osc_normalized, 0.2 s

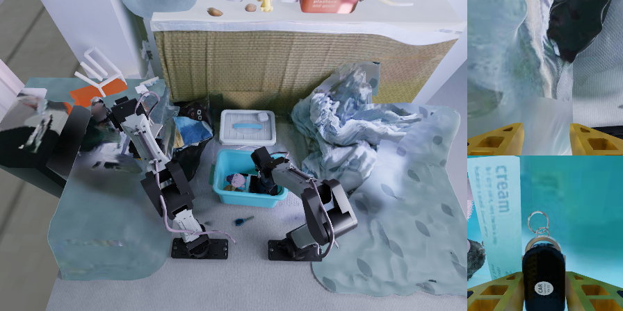R 205 -37 41, 4 19 -98, -8 -98 -20, 27. L 254 332 219, 1 0 -100, -10 -100 0, 32. Camera -188 47 994, 51 1 -86, 2 -100 0

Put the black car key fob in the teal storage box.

[0.004, -0.002, 0.004, 0.000, 0.000, 0.000, 0.52, 0.000, 0.000, 0.000, 0.000, 0.000, 0.000, 0.31]
